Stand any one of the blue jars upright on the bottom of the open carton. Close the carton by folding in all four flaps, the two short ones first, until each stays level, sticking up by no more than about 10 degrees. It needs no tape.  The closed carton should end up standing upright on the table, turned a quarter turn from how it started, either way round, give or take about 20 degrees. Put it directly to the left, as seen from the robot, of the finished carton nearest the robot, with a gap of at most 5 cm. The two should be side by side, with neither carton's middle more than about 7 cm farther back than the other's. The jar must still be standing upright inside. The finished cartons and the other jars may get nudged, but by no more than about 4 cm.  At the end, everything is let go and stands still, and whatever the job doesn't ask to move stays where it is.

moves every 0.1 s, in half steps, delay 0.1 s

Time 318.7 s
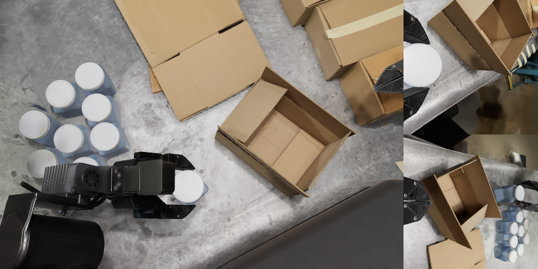C580 R577677302434571473462500593000e643612240 L496689258564577498500497400065e432643177

L565406536505516498490
L565410536505514498490e489502604
L565426536504514500490e486492607
L558444533506514502490
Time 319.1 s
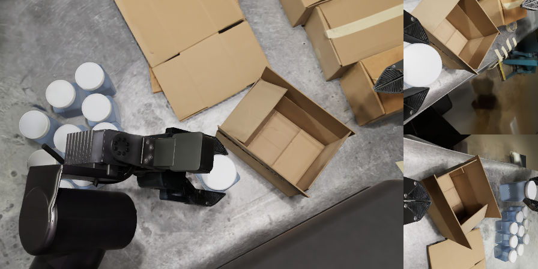C580 R577677302434571473462500593000e643612240 L509672263564576492490498401065e434645194

L562466533504512500490
L564482529503512499490e510490580
L565492527502510501490e506484578
L557494530504510502490
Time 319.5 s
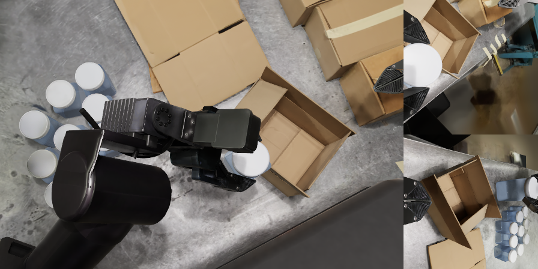C580 R577677302434571473462500593000e643612240 L522669269563576488483499401065e437645211

L562494528502510501490
L564496529502510501490e526484567
L565496527503510499490e523478568
L559496529502508501490
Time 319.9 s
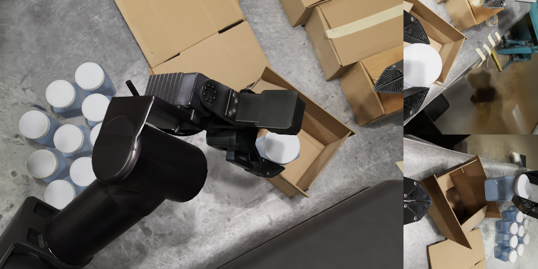C580 R577677302434571473462500593000e643612240 L535668274563576485477500403065e442642223

L555496525502508501490
L550496521502508501490
L541496517500506500490e516478544
L524496510e499476532
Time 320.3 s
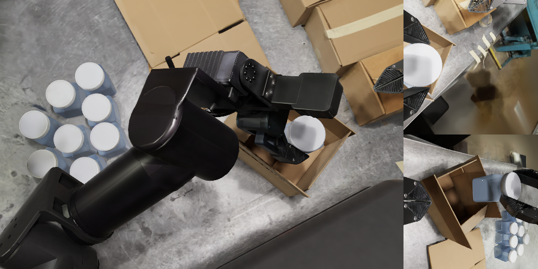C580 R577677302434571473462500593000e643612240 L545668278562576481472499404065e448640232

L512498512504504502490
L517500511
L520498509
L517498507500502500490
